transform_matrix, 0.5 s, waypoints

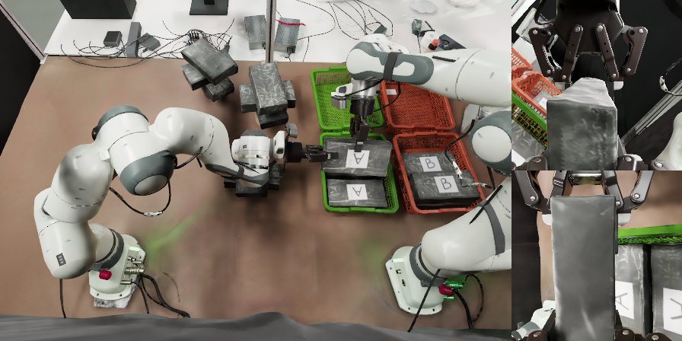R 356 -302 230, -70 1 -71, 71 -1 -70, 49. L 340 -230 210, 0 -100 3, -72 2 69, 49. Camera -171 12 1095, 44 3 -90, 4 -100 -1
right matrix: 0.013 0.712 -0.702 0.356 1.000 -0.013 0.006 -0.302 -0.005 -0.702 -0.712 0.230; gripper: 0.049
left matrix: 0.694 -0.720 -0.005 0.340 0.015 0.021 -1.000 -0.230 0.719 0.694 0.026 0.210; gripper: 0.049

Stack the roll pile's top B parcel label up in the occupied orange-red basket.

right matrix: 0.014 0.713 -0.701 0.356 1.000 -0.013 0.006 -0.302 -0.004 -0.701 -0.713 0.230; gripper: 0.009
left matrix: 0.698 -0.716 0.007 0.343 0.019 0.009 -1.000 -0.187 0.716 0.698 0.020 0.210; gripper: 0.080
